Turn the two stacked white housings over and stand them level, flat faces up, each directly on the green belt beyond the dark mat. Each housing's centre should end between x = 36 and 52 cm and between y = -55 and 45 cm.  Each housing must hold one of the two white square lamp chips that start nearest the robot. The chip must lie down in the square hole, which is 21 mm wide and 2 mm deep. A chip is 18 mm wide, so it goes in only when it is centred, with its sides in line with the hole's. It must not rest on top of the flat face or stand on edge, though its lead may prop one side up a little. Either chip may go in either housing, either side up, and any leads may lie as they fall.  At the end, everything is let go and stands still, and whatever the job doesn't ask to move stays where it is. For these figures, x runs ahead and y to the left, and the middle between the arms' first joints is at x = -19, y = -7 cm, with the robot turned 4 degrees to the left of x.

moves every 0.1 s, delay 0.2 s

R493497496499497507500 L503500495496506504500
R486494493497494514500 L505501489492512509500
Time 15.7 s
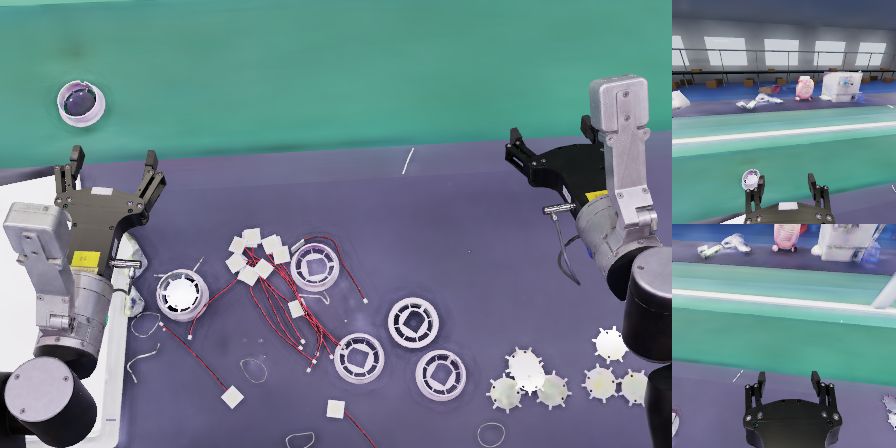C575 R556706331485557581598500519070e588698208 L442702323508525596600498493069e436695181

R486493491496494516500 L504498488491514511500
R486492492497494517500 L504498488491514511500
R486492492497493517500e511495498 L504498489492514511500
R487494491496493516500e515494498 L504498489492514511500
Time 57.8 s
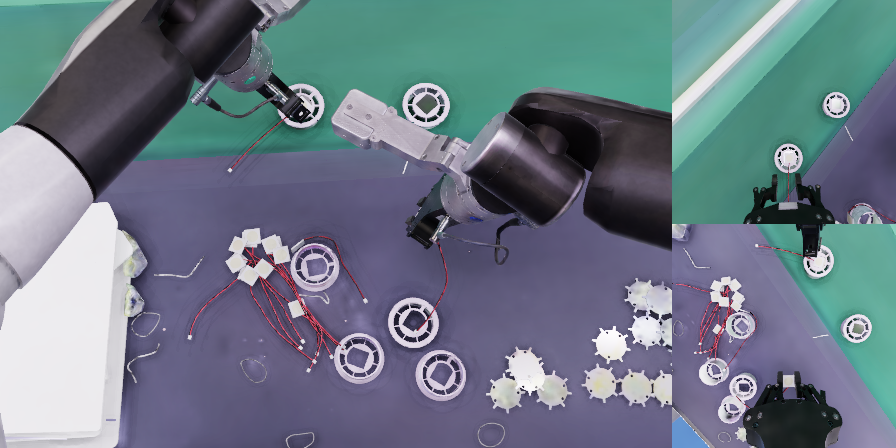C575 R523720313479597514554499584017e602624272 L482724348518597518572500431029e430637273

R513501533501507499500 L472490491500500500509
R510504531500506500500 L473490490500499500515e475483491
R509507531500506500500 L473491489500500500514e476481490
R509508528500506499500 L472491492501500501508
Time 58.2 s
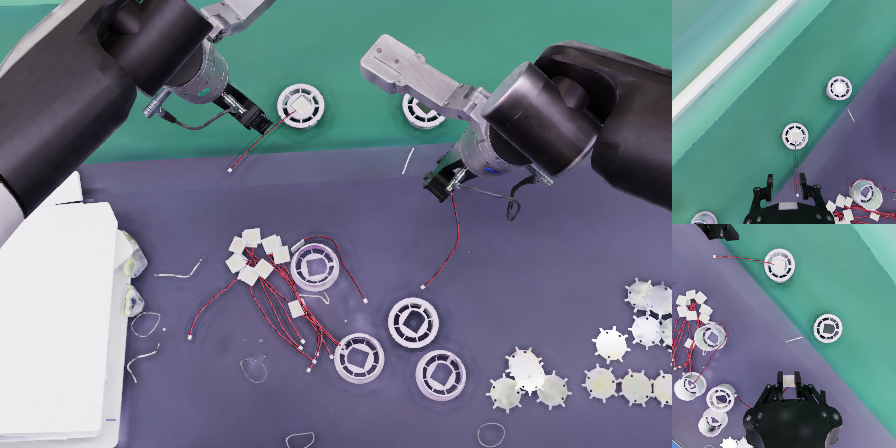C575 R529721326480597516562499579017e600623273 L472721343519597518572499431045e419633270

R505505517500504500500 L483494495
R504504514500503500500 L487496496501500501514
R504504515500503500500 L487496495500500501514e492487495
R503504514500503500500 L485496496500500501509e493485495
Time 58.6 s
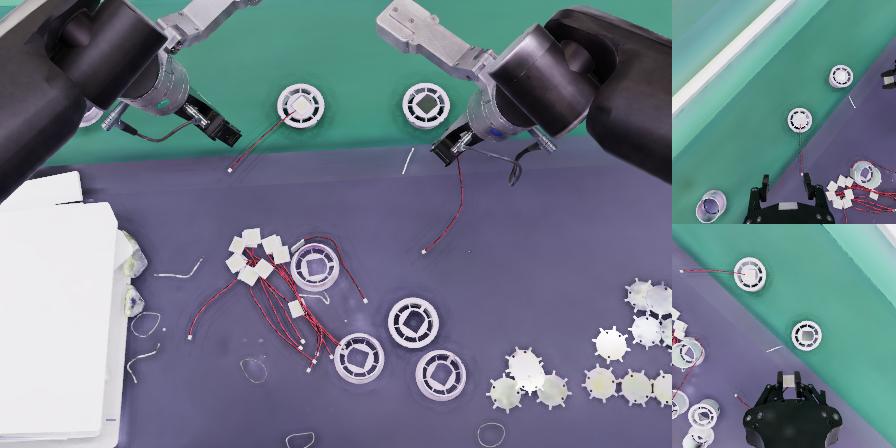C575 R532723335482597518567499574017e596625276 L464718340518597518572499431058e412629266

R502503511 L487495498
R502502509500502500500e492497504 L491496497
R502502508e492496504 L492497498
R502500509500502500500 L493497498
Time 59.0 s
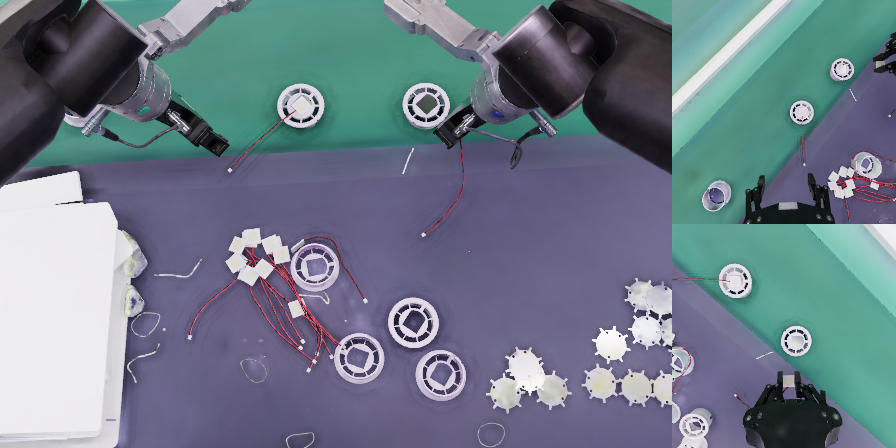C575 R533725340482597518570500571017e594626277 L459717338518597518572500431069e409625264

R501500509 L493498498e498489498
R501501508 L493498498e498487498
R501501505500501500500 L493497499
R500500503 L497498499
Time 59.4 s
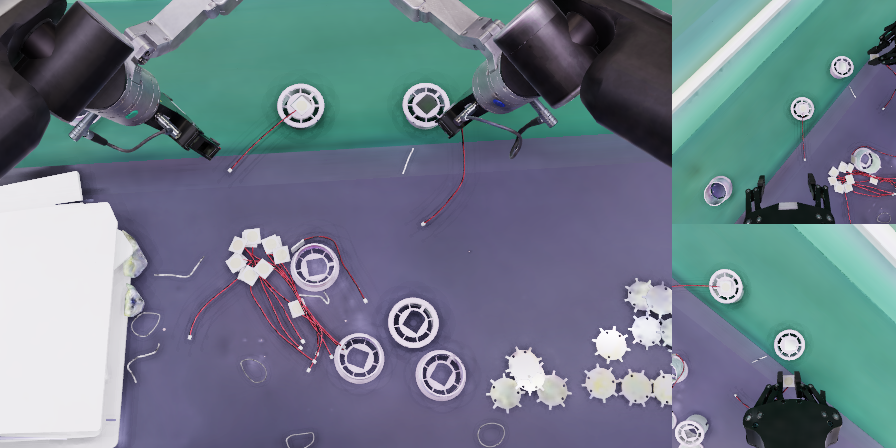C575 R534726343482597519572500570017e591625278 L457717337518597518572500431069e408623263

hold
hold
hold
hold
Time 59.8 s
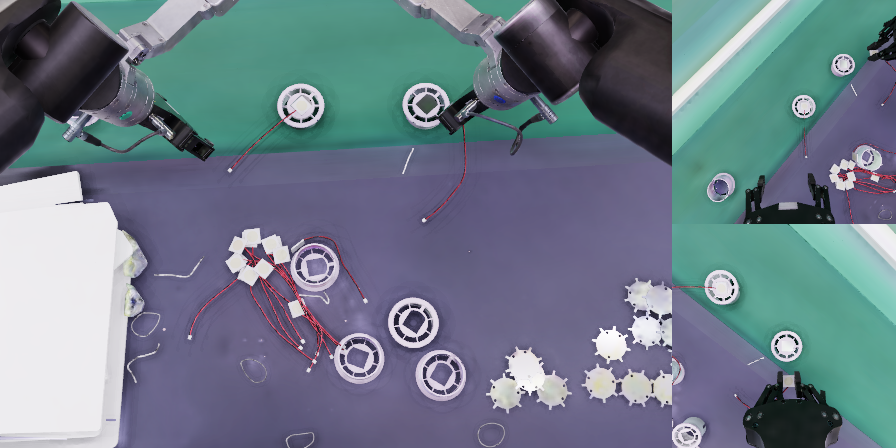C575 R534726344483597519572499569017e590626279 L456716336517597518572500431069e407621263

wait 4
R493506508
R487511515
R485512514
R488510512
R493506507
R496507504
